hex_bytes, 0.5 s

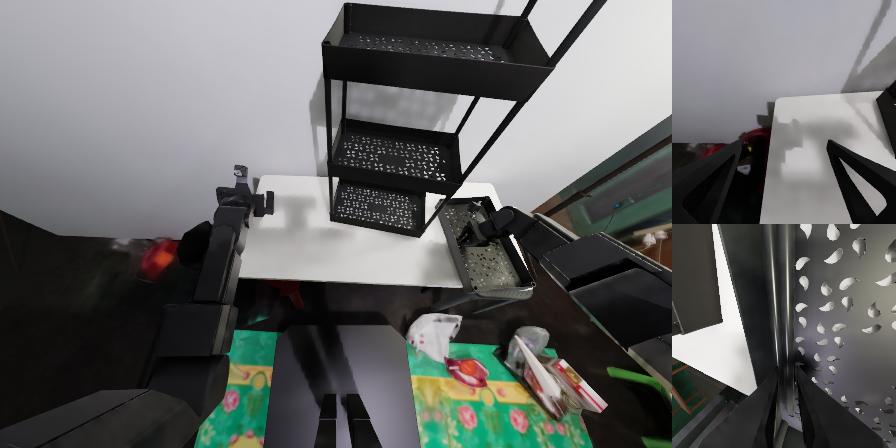R 423 654 298, -37 93 -2, 93 38 4, 19. L -251 509 396, -10 52 85, 99 16 2, 99. Base. Camera 685, 0 87 50, 100 0 0

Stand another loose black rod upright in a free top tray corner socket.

81580484B8068097E7D10800800800800800800029800800800
